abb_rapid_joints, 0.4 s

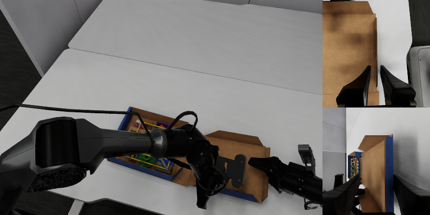R joints -30 111 -38 75 58 -78, 311 -265 65, 40 74 -54, -4 -58 -82, 68. L joints -57 130 -97 -17 44 46, 232 -155 54, -2 -38 -93, -100 8 -2, 22. Camera 5 -61 689, 57 15 -81, 25 -97 0
T_ROB_R: MoveAbsJ [-30.0,111.4,-37.8,75.5,58.1,-77.5], vmax, fine, tool0;
T_ROB_R: g_MoveTo 67.7;
T_ROB_L: MoveAbsJ [-57.2,130.2,-96.5,-17.5,43.8,45.9], vmax, fine, tool0;
T_ROB_L: g_MoveTo 22.1;

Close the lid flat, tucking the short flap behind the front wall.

T_ROB_R: MoveAbsJ [-30.0,110.8,-38.0,75.1,57.6,-77.0], vmax, fine, tool0;
T_ROB_R: g_MoveTo 68.8;
T_ROB_L: MoveAbsJ [-57.3,130.1,-96.5,-17.3,44.4,44.5], vmax, fine, tool0;
